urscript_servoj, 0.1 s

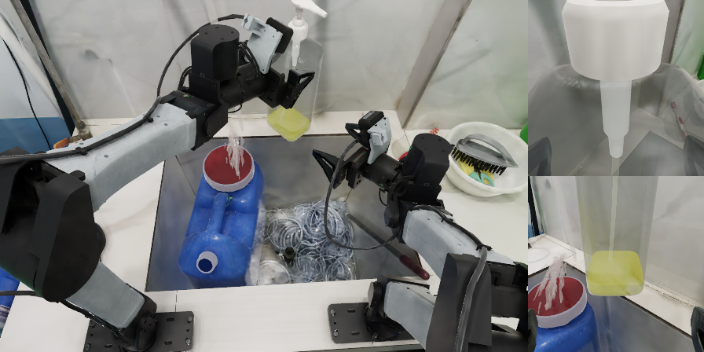R joints -12 62 17 34 -53 -9, 306 -161 197, 75 65 -12, 65 -76 0, 98. L joints -31 91 68 11 19 3, 401 -74 311, 63 -75 -19, -77 -64 1, 85. Camera -117 0 721, 55 -2 -83, -5 -100 0
servoj([-0.2153, 1.0851, 0.2910, 0.5908, -0.9212, -0.1648]) # right
rq_move(1) # right
servoj([-0.5408, 1.5800, 1.1853, 0.1860, 0.3261, 0.0572]) # left
rq_move(35) # left

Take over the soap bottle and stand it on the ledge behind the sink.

servoj([-0.0436, 1.2769, 0.3522, 0.7415, -0.7434, -0.1112]) # right
rq_move(0) # right
rq_move(140) # left
